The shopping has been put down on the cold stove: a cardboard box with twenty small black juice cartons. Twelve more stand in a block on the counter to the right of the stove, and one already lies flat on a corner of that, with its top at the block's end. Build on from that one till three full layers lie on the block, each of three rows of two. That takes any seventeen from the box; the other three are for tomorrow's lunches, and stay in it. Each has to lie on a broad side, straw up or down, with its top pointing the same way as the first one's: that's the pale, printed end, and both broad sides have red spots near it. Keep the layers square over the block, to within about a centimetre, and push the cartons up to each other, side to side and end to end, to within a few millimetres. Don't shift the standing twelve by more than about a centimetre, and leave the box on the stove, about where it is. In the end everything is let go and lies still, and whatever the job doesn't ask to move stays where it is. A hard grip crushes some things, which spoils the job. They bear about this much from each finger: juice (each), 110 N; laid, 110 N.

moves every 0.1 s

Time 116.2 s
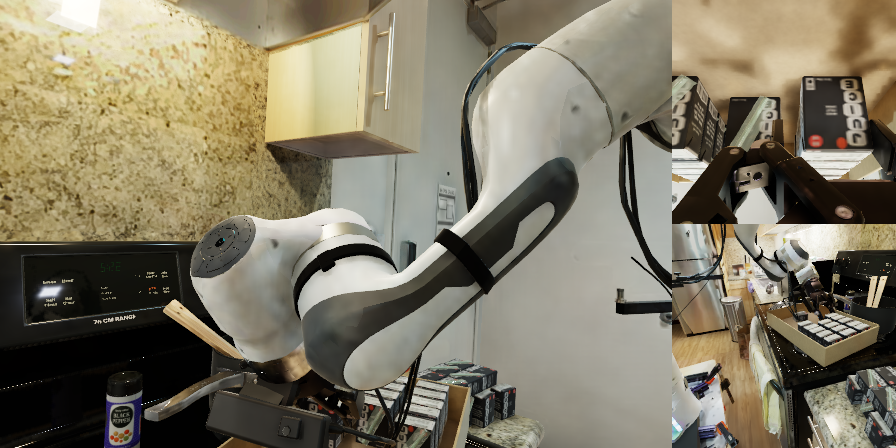C501 R501568396529571564408502539064e588466336

R493503501503498501473
R493503501503499501473
R495504502502499501477
R497505502502499501486
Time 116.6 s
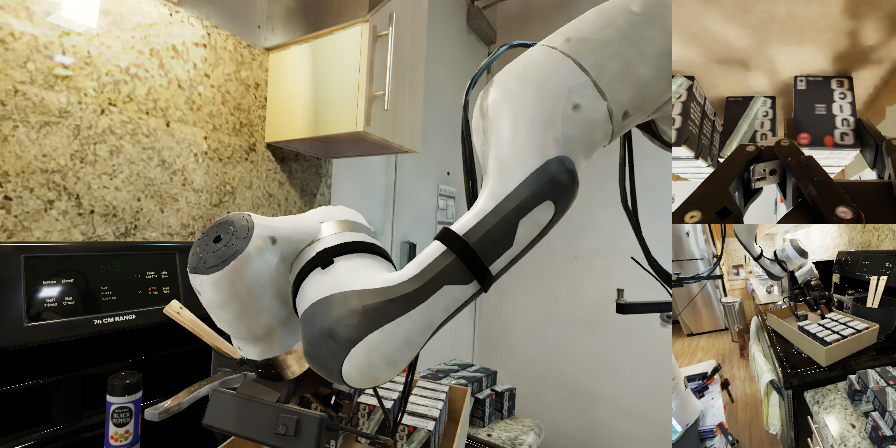C501 R500567395527571565408501538048e588466335

R498506503502499500489
R498506503502499500489
R498506503502499500489
R498506503
R498506503
